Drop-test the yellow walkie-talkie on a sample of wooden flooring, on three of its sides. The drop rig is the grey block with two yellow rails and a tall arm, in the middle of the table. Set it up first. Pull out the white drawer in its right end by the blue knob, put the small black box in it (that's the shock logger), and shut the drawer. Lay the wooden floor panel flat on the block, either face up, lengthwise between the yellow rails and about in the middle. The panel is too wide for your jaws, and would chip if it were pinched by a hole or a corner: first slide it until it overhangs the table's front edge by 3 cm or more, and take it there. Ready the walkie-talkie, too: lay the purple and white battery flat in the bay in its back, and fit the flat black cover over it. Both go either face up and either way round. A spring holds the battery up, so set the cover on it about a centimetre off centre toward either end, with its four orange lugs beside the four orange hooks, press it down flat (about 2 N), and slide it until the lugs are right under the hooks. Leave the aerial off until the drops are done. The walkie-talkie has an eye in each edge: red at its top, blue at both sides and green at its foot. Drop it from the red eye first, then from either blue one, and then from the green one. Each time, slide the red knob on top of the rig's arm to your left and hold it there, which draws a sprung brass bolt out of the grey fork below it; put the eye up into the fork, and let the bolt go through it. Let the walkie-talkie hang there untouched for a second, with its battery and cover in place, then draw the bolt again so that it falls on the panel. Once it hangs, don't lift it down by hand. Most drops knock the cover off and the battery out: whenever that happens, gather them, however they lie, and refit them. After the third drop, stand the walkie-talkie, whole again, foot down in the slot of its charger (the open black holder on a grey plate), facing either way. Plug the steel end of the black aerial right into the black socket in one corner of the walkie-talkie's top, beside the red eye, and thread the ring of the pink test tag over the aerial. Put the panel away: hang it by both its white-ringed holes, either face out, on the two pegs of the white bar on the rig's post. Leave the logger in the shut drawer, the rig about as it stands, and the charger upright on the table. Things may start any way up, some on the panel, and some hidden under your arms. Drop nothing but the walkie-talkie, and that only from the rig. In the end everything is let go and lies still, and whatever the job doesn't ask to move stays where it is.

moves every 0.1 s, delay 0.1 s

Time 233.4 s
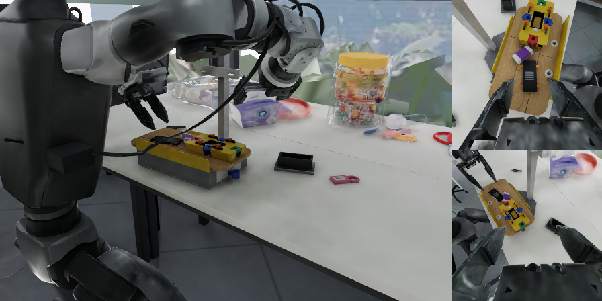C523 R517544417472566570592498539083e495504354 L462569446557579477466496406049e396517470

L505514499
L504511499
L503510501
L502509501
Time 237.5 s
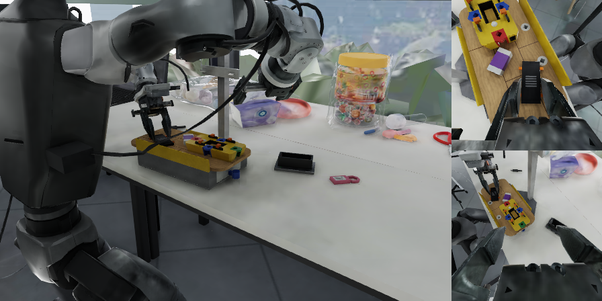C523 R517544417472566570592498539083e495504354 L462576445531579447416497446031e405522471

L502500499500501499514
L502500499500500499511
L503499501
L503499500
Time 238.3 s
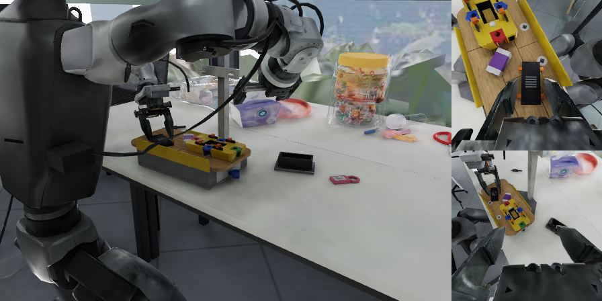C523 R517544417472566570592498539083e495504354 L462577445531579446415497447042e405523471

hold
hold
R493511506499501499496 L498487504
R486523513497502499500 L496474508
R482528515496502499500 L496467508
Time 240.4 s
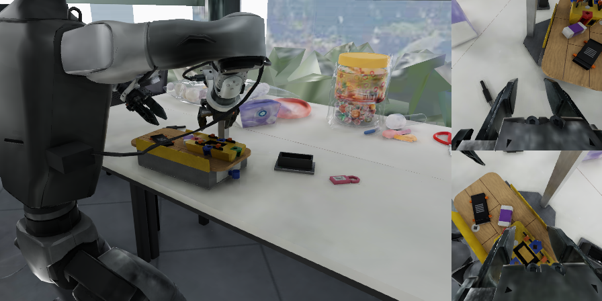C523 R494567444481579559595499531050e506512377 L457576478572568483476501403043e388522467

R483502512497503498500 L499498534499479492500
R476501511496503497500e500508521 L499498534499479492500
R473498506496503498500e500508519 L500498530499481492500
R474495502497502498500 L500497526499484493500
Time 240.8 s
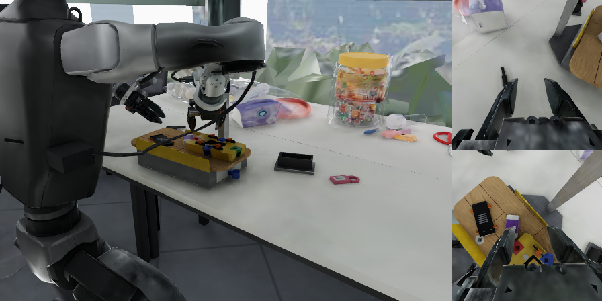C523 R488569448486582556596499527050e506514384 L456578489578563502502501400043e387524467

R479494500 L500497522499487494500
R484496500499500499500 L501495516500491495500
R491496501 L501495514500492495500
R496496502 L501496512500493495500
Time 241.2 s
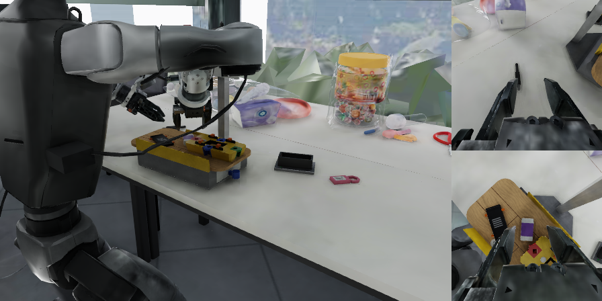C523 R481568447487583554597499525050e506516388 L455579495579560513517499401043e387526467

R498497502 L501496512500493496500
R498497502 L500495512500494496500
R498497502 L500495511500494496500
R498497502 L500496511500494496500
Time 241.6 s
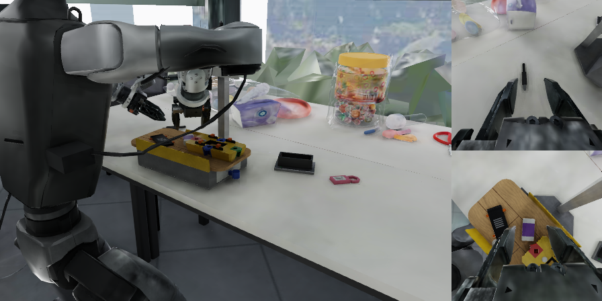C523 R481568447488584554597499524050e506516388 L455580499579558519525498403043e387528466

R499498502 L501495510500495496500
L501495507501497497500
L501495504
L502495502
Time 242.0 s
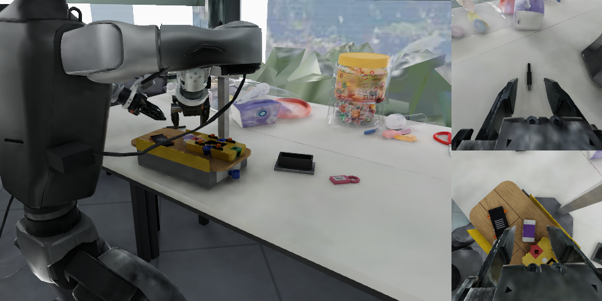C523 R481568448487583554597498525050e506515388 L455580501579557523530497405043e388528466

L502494502
L502494501
L502494501
L501495502
L500497502
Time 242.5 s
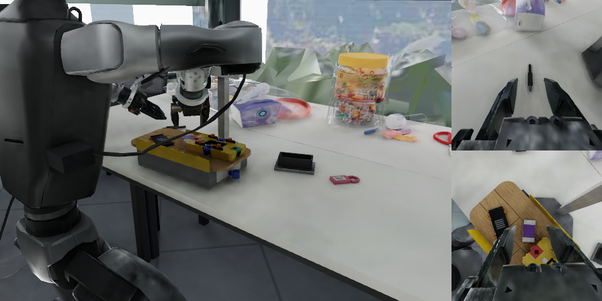C523 R481567448487583554597498525050e506515388 L455580501579556524530498405043e388528466

L500498501
hold
hold
hold
R499505502500500500483
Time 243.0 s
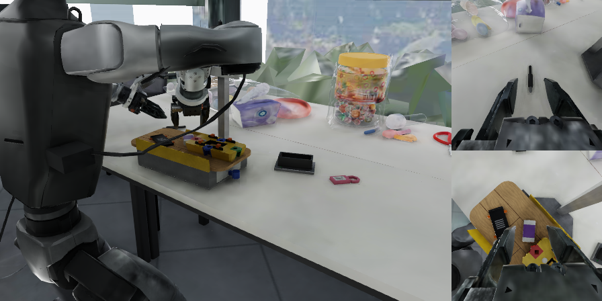C523 R481567448487583554597498525050e506515389 L455579502580556524530498405043e387528466

R498508503500500500483
R498510503500501499491
R501510503
R501510502
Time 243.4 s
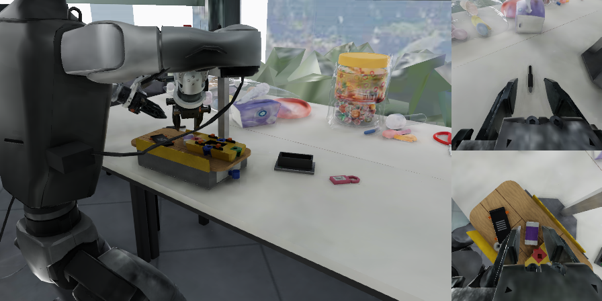C523 R479570449487583554596498527034e506517390 L455579502580556524530498405043e387528466

R502510502
R502510502
R502508502
R502505500e500509499
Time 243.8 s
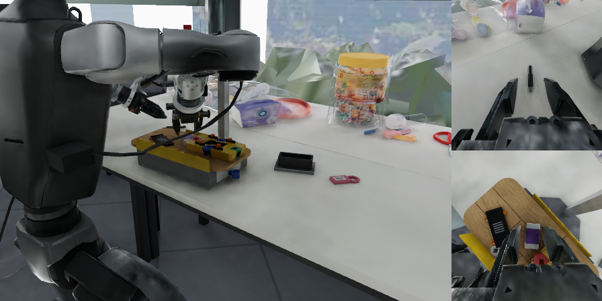C523 R479572449488583554597497526034e505519391 L455579502580556524530498405043e387528466

R501503500e500508499
hold
R502499501
R502501499500500500466
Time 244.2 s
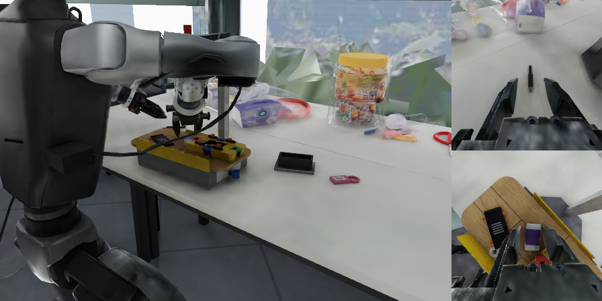C523 R479573450487583554597498526034e505521391 L455579502580556524530498405043e387528466

R502501499500500500466
R501501499499500500478
R500501500499500500478
R500501499499500500478
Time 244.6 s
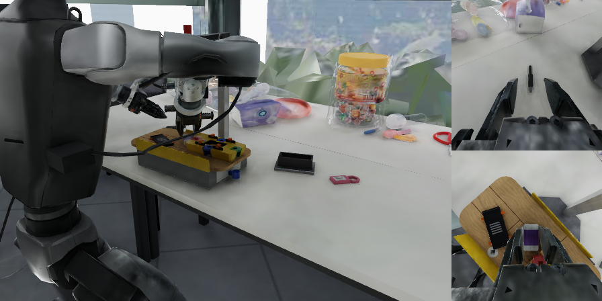C523 R479573450488583554597497526023e505521391 L455579502580556524530498405043e387528466

hold
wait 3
R500490501
R500480503
R507479504501498500490
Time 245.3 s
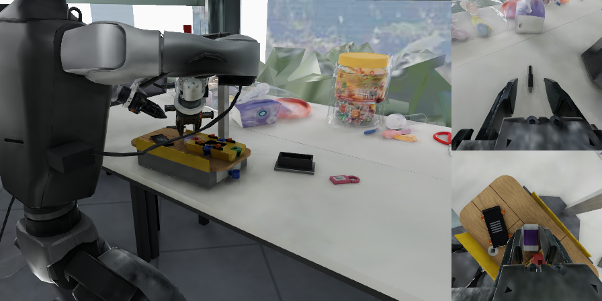C523 R479572449488584553596497527023e505520391 L455579502580556524530498405043e387528466

R515484502502496500490
R520489501502495500490
R522488502502495498490
R521487499502489501490
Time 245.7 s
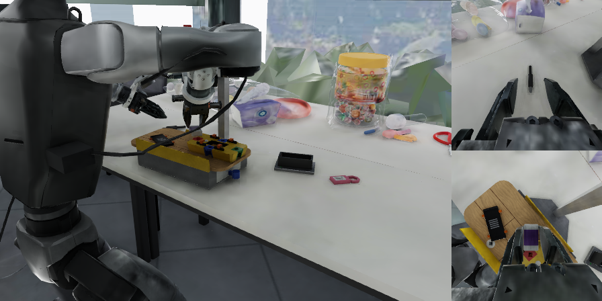C523 R484567449486584552595497531023e506516388 L455579502580556524530498405043e387528466

R522486496502484504490e501497484
R522487492502481506490e501499483
R518488490503479507490
R514489489503478506490
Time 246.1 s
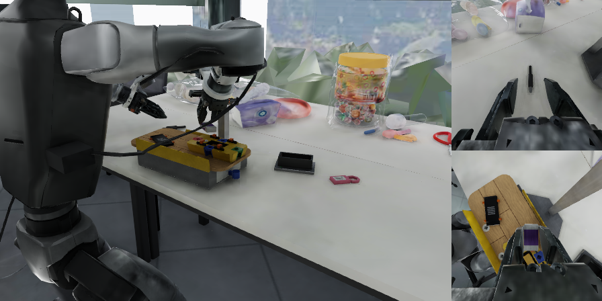C523 R491564447470582548588504547023e506515384 L455579502580556524530498405043e387528466

R510493487501477504490
R506496485500476502490
R504498485500476500490
R502499485501476499490
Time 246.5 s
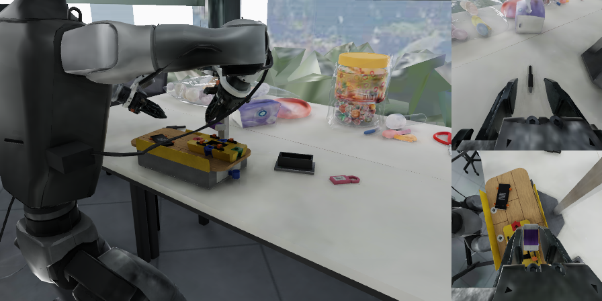C523 R494562442453580538572509569023e506514382 L455579502580556524530498405043e387528466

R500501485500476500490
R499501491500483500490
R498501493502491497490
R497501493504496495490
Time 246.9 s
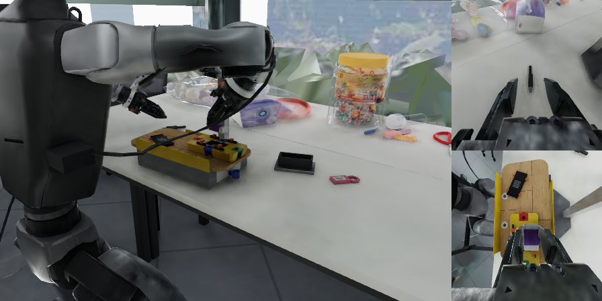C523 R494562439446580526554509583023e506515382 L455579502580556524530498405043e387528466

R495501492505497495490
R494502494505497495490
R495501495504497495490
R495501494504497495490
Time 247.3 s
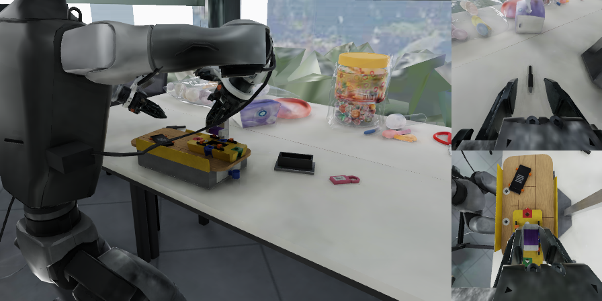C523 R493563436450582528553503585023e506514378 L455579502580556524530498405043e387528466

R497501496503498497490
R498501498
R498500500
hold
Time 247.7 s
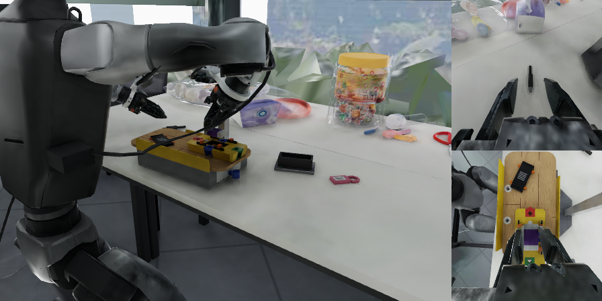C523 R493563434453583530552499585023e506514376 L455579502580556524530498405043e387528466

hold
hold
hold
R501504499
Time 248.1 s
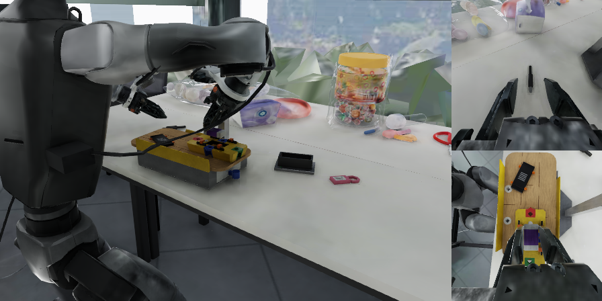C523 R493563434453583530552499586023e506514376 L455579502580556524530498405043e387528466

R502508499501501501490
R503509499
R504508499501502501490
R504506499
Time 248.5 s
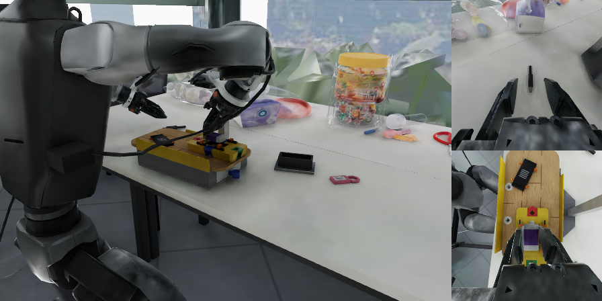C523 R492566434452582530552499586023e506515375 L455579502580556524530498405043e387528466

R503504500
R502501501
R501502501
R501504500
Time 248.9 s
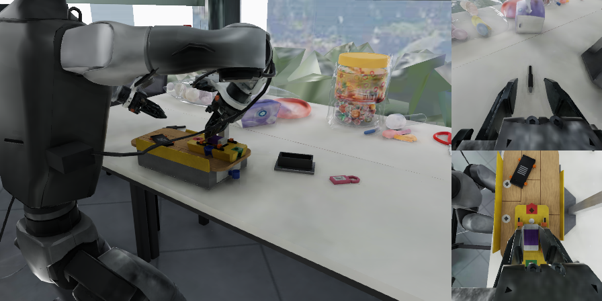C523 R493567433452582531552499585023e506515375 L455579502580556524530498405043e387528466

R500506500
R500507501
R500504501
R500503500
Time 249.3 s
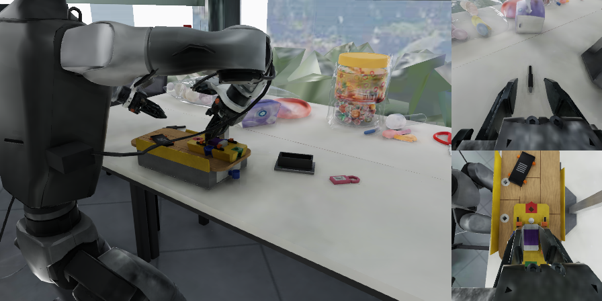C523 R493569433452582531553498585023e506516375 L455579502580556524530498405043e387528466

R500501500500500501514
R500501500500500501508
R500500500500500500505
hold
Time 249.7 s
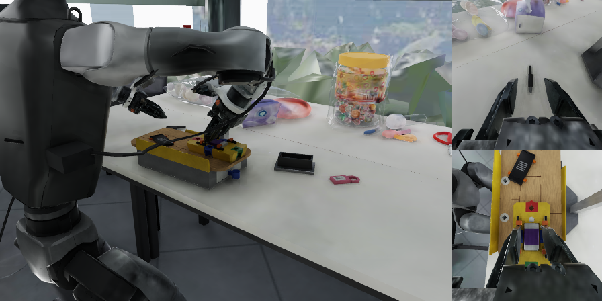C523 R493569433452582531553498585031e506516375 L455579502580556524530498405043e387528466

hold
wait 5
R497494499500499499500
R495488498500498498500
R492484496500497498500
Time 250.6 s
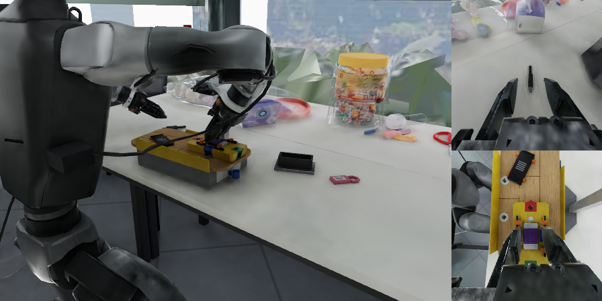C523 R494568433453583531553497585031e506516375 L455579502580556524530498405043e387528466

R491483496500497498500
R486488494500495496507
R482494492500493494507
R480498490500492493508
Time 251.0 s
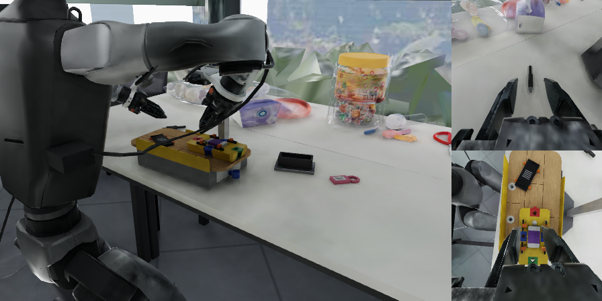C523 R490563432456585529548495587035e506512373 L455579502580556524530498405043e387528466

R481499490500492492505
R477499490499490489510
R472500489499487486508
R472501491499485484513
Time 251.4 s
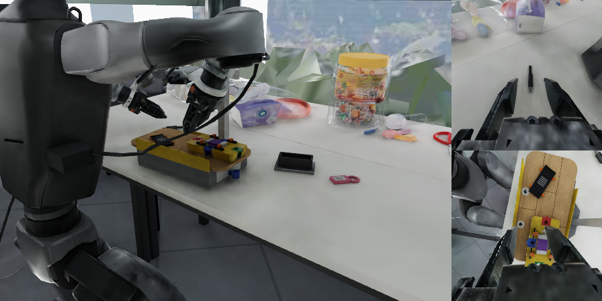C523 R482562429462589525537490592046e505510374 L455579502580556524530498405043e387528466

R474502493499485484509
R479503497499485484513
R482503499499486484509
R485503502499487483513
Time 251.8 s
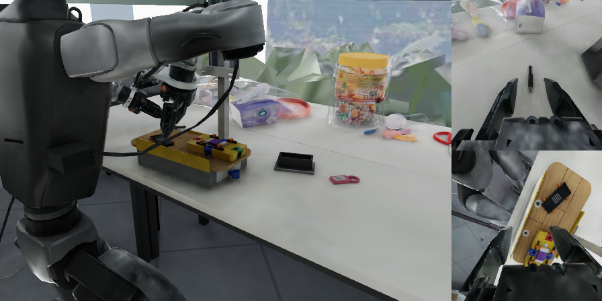C523 R472561428476595518515485598062e505508383 L455579502580556524530498405043e387528466

R486504503498487483509
R488505504498488484512
R490505506498488484508
R491504508499488484507
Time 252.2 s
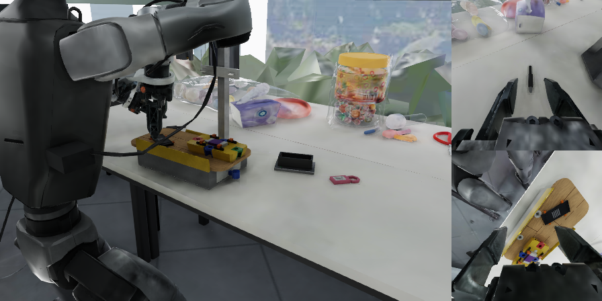C523 R465562430492599515491484598078e500505400 L455579502580556524530498405043e387528466

R492504511499488483500
R495504516500488483500
R497504519500488484500
R501505522499488485500
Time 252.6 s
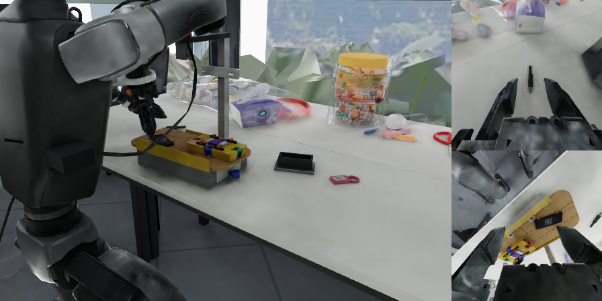C523 R460562434510598515470488595083e490501413 L455579502580556524530498405043e387528466

R502506522499489487500
R504505520499491489500
R504504516500493492500
R504503514500495494500
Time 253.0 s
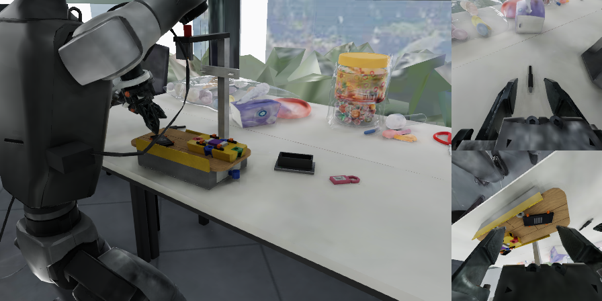C523 R459564441522596517456494590083e481498418 L455579502580556524530498405043e387528466

R503503512500496495500
R503503511500496495500
R503503510500496495500
R504502510500496495500
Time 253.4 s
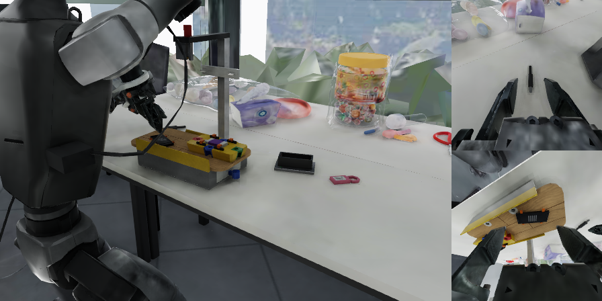C523 R459565445527594519450497586083e478497420 L455579502580556524530498405043e387528466

R504502510500497495500
R503501507500498496500
R503501504
R503501502
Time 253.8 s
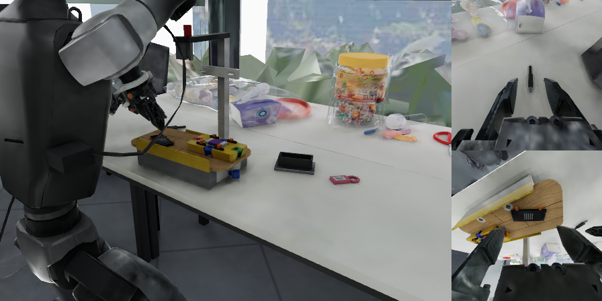C523 R460565447530593519447499585083e476497420 L455579502580556524530498405043e387528466

R502501501
R502501501
R502501501
R502500501
hold
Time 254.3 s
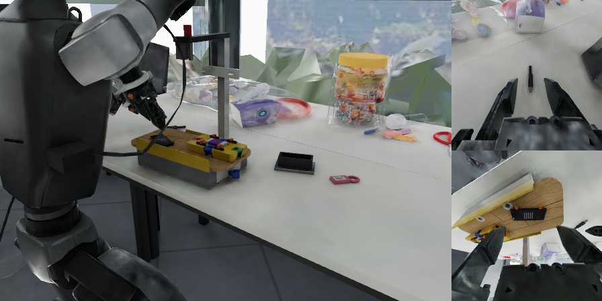C523 R460565447531593520447500585083e476497420 L455579502580556524530498405043e387528466

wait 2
R502508501
R504514501499500501500
R505516501
R504513502501501501500
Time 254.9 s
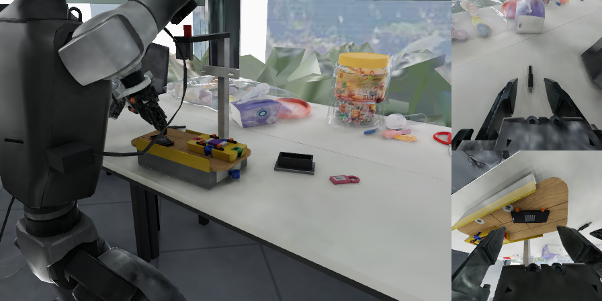C523 R461569447531594518448501585083e477499421 L455579502580556524530498405043e387528466

R503510502
R503508502
R503507502
R502508502
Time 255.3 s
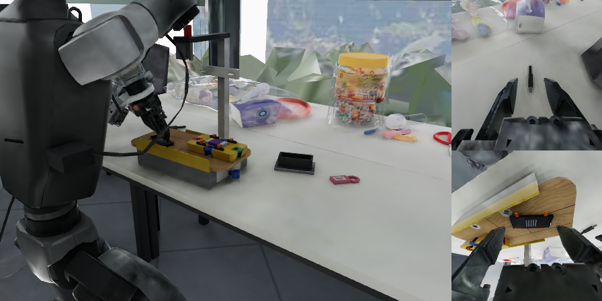C523 R462572447530594518448500585083e477502422 L455579502580556524530498405043e387528466

R501508502
R501507501
R501503501
hold
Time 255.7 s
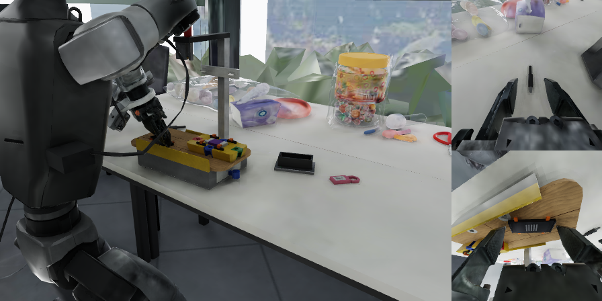C523 R463575448530594518448500586083e477504423 L455579502580556524530498405043e387528466

hold
hold
R500500501500500501460
R500500500500500501460
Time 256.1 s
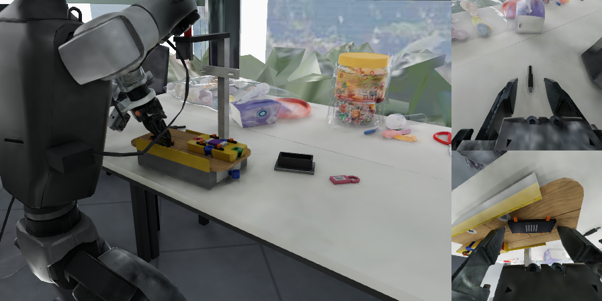C523 R463575448530594518448500586076e477504423 L455579502580556524530498405043e387528466

R500500500500500500460
R500500500500500500460
R500500500500500500460
hold
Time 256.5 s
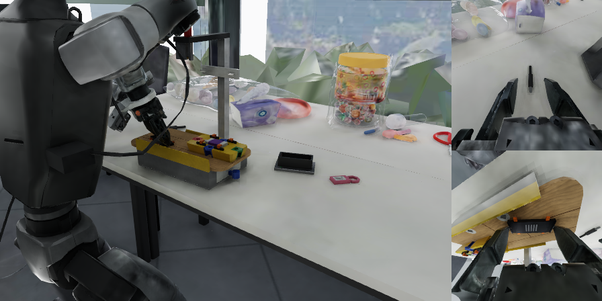C523 R463575448530594519448500586070e477503422 L455579502580556524530498405043e387528466

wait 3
R500485496
R500470492500498500490
R501465475499493500490
R501470458498488501490
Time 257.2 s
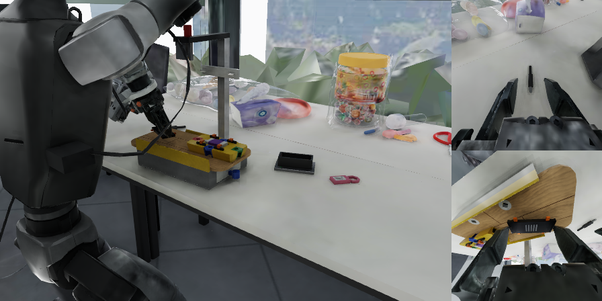C523 R464568448530593521447497585070e479498419 L455579502580556524530498405043e387528466

R512481456497485500490
R521488463498483499490
R523494472498483499490
R528501479497483499490
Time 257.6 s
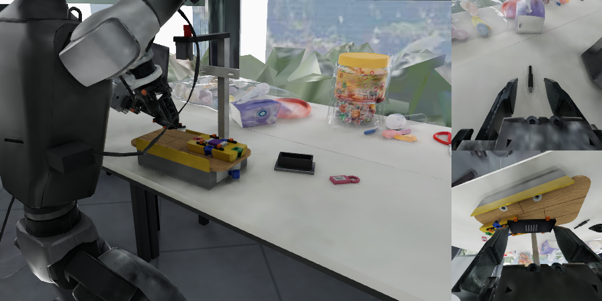C523 R469559435527593525435498576070e487489407 L455579502580556524530498405043e387528466

R533507486496484499490
R535509490496485499490
R525508492496489499490
R521508497497492499490
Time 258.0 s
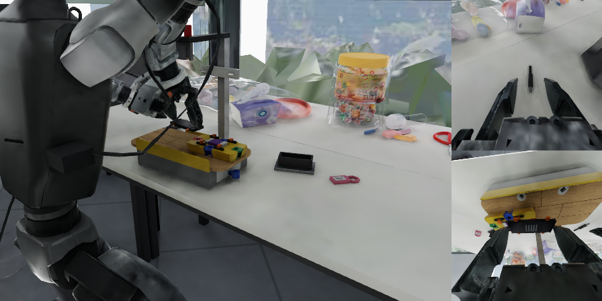C523 R480560431522593529424498564070e494486393 L455579502580556524530498405043e387528466

R518509501498494499490e511512490
R519508504499496499490e512514491
R511505503499497499490
R509501505500497498490
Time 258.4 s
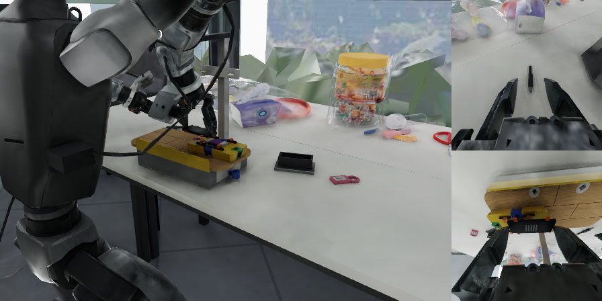C523 R486563431519594528420499559070e498490388 L455579502580556524530498405043e387528466

R509502504500497499490
R509503503e506509495
R509504502499498499490e507510495
R508502503
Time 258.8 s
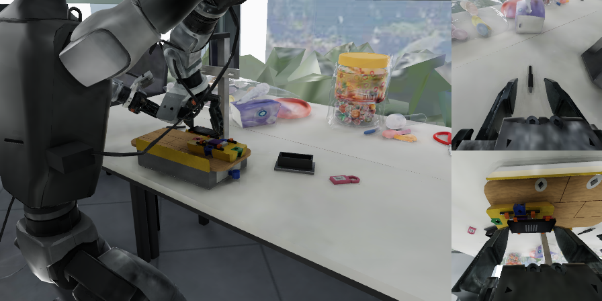C523 R489564431519594528418499557070e499491387 L455579502580556524530498405043e387528466

R508501505500497499490
R507502504
R504502502
R502501500
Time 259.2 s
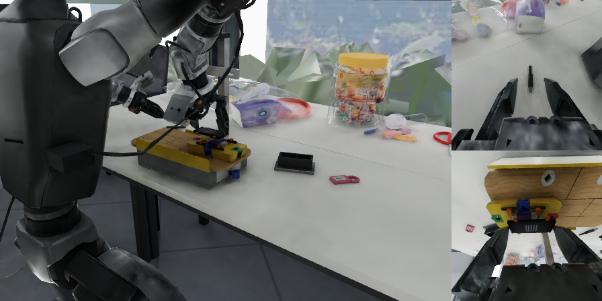C523 R491564433519594529417500555070e500493386 L455579502580556524530498405043e387528466

hold
hold
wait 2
R500503501501500499490
R501506502502500499490
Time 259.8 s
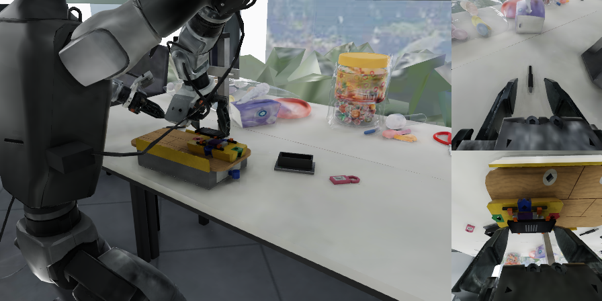C523 R492565433519594529417500555070e500493386 L455579502580556524530498405043e387528466

R501506502
R500504501
Re502505499
hold
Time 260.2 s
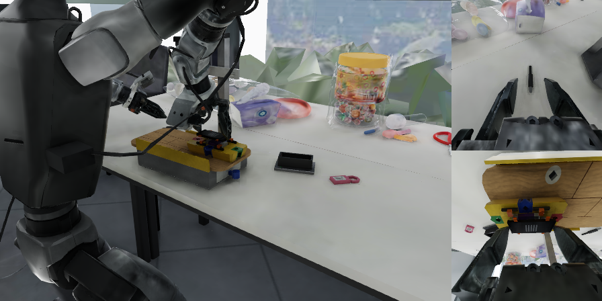C523 R493566433520593530417500556070e501494386 L455579502580556524530498405043e387528466

R498499501
R499498501
hold
hold
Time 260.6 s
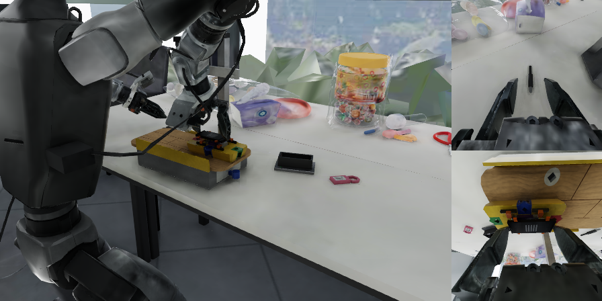C523 R492567433520593530417500555070e501495386 L455579502580556524530498405043e387528466

hold
R499500500501500499490
hold
hold
R500502500
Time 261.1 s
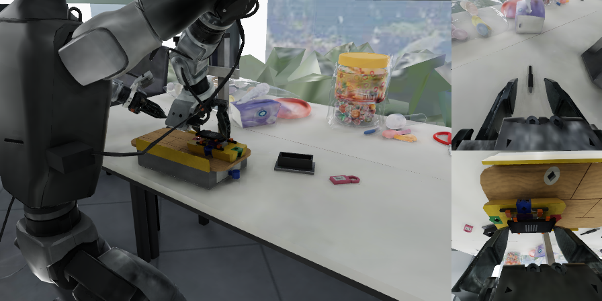C523 R492566433521593531417500555070e501495386 L455579502580556524530498405043e387528466

R500504500
R500505500
R500505500
R499505500
